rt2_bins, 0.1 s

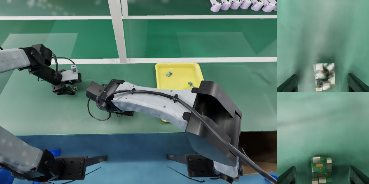R 240 56 18, 23 -5 -97, -19 -98 1, 62. L 356 332 14, 6 -23 -97, -96 -27 0, 61. Camera 57 -5 552, 45 -1 -89, -2 -100 1

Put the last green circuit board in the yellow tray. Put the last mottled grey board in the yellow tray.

0 128 128 128 128 128 128 93 128 128 128 128 128 128 94
